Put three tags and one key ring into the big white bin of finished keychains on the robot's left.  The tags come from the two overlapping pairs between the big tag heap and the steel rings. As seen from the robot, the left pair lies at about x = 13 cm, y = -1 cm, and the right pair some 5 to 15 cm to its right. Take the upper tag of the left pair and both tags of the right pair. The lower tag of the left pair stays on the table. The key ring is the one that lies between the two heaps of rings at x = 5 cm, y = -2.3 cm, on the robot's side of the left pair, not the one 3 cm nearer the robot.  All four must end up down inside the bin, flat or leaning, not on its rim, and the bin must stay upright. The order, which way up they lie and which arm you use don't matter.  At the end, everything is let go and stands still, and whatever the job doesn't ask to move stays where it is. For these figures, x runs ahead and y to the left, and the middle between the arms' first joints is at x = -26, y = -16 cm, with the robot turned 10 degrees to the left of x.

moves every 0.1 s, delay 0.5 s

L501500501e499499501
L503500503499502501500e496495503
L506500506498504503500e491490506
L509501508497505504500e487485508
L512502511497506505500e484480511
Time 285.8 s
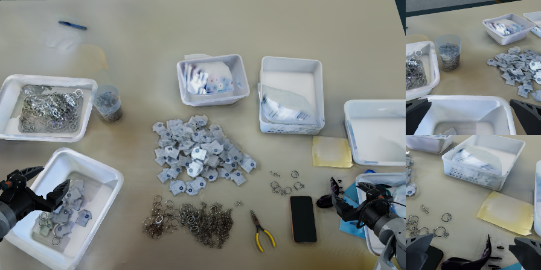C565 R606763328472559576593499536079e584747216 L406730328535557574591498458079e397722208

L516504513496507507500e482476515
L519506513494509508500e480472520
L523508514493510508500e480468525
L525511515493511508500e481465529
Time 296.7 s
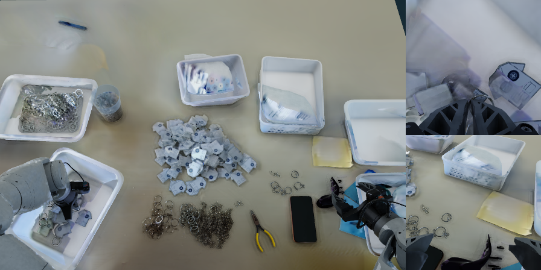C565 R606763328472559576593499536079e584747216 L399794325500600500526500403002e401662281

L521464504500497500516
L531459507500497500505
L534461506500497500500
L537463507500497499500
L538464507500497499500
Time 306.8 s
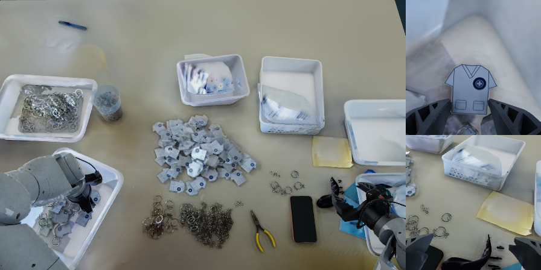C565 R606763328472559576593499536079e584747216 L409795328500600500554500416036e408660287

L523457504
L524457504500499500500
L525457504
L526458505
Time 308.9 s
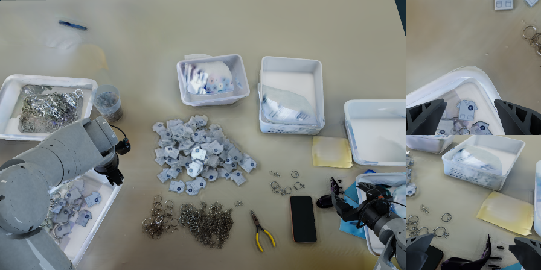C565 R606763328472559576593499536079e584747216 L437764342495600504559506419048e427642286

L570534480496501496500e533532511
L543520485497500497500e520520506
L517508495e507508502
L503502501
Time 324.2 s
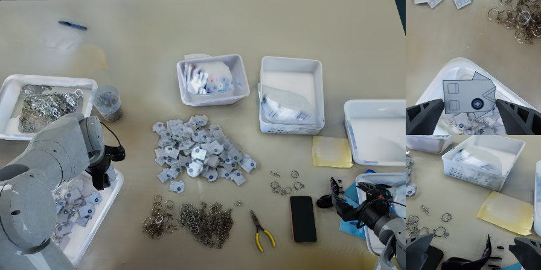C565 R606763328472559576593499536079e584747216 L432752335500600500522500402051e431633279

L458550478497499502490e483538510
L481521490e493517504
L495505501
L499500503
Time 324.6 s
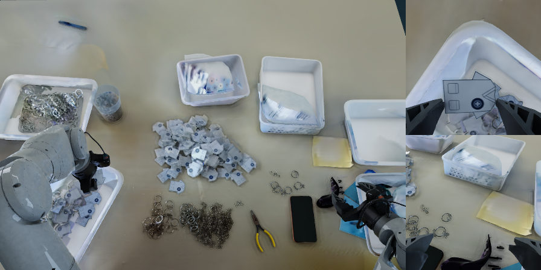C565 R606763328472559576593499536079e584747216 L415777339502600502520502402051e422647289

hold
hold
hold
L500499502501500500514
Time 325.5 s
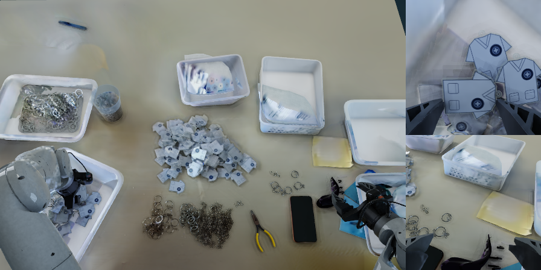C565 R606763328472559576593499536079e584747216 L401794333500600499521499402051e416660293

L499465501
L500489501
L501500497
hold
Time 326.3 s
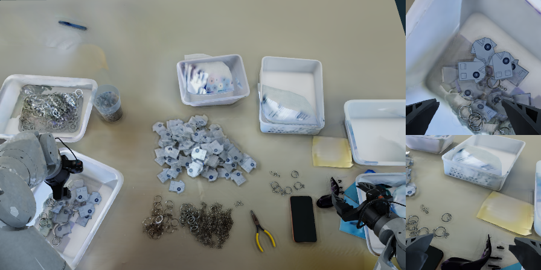C565 R606763328472559576593499536079e584747216 L401770333500600500521500402063e418644284

hold
hold
hold
hold
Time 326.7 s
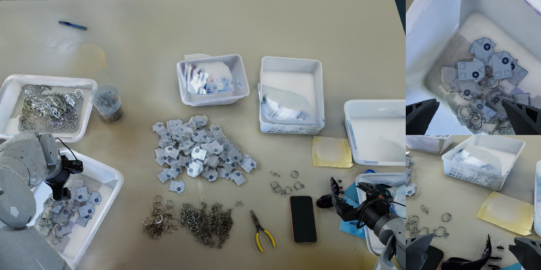C565 R606763328472559576593499536079e584747216 L401770333500600500521500402063e418644284

hold
hold
hold
hold
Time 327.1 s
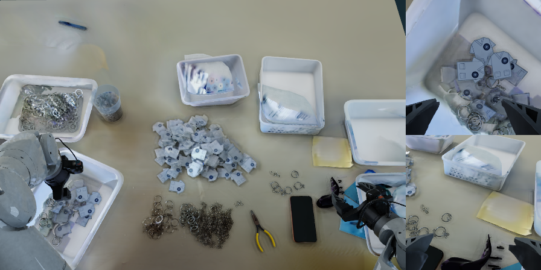C565 R606763328472559576593499536079e584747216 L401770333500600500521500402063e418644284

done
